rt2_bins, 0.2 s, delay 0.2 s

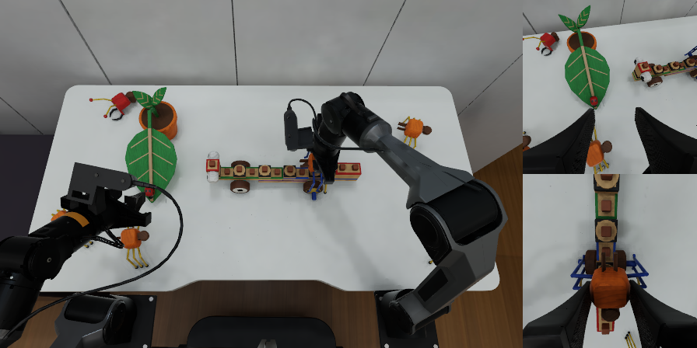R 331 -150 125, 2 2 -100, 100 1 2, 43. L 212 248 233, 62 -22 -75, -25 -96 8, 46. Camera -1 -1 854, 38 -1 -93, -2 -100 1

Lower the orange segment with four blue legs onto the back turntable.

0 126 129 124 126 131 134 255 128 128 128 127 128 128 136
